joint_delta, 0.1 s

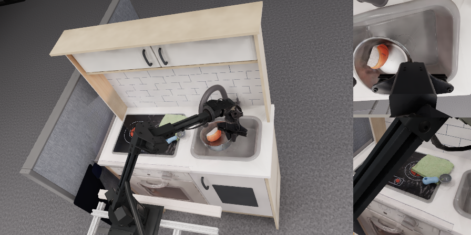R joints -42 44 -22 2 75 -33, 320 -275 32, -10 11 -99, -17 -98 -9, 5. Camera -183 -507 896, 51 41 -76, 25 -91 -32

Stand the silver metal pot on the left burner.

R495487482460565438495
